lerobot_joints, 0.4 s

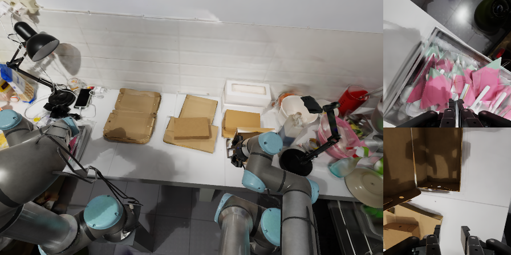R joints 72 -131 150 -123 -70 -107, 309 -167 152, 33 26 -91, -94 1 -34, 34. L joints 128 -89 129 -145 -91 2, 297 697 116, 21 15 -97, -59 81 -1, 6. Camera -165 -1 1015, 57 2 -82, 7 -100 2
{"right_j1.pos": 72.2, "right_j2.pos": -131.2, "right_j3.pos": 150.0, "right_j4.pos": -123.5, "right_j5.pos": -69.8, "right_j6.pos": -107.2, "right_grip.pos": 38, "left_j1.pos": 127.5, "left_j2.pos": -88.9, "left_j3.pos": 128.7, "left_j4.pos": -144.9, "left_j5.pos": -90.8, "left_j6.pos": 1.8, "left_grip.pos": 7}

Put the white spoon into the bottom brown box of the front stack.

{"right_j1.pos": 72.2, "right_j2.pos": -131.2, "right_j3.pos": 150.0, "right_j4.pos": -123.5, "right_j5.pos": -69.8, "right_j6.pos": -107.2, "right_grip.pos": 39, "left_j1.pos": 115.9, "left_j2.pos": -89.0, "left_j3.pos": 129.3, "left_j4.pos": -146.2, "left_j5.pos": -89.3, "left_j6.pos": 3.8, "left_grip.pos": 0}
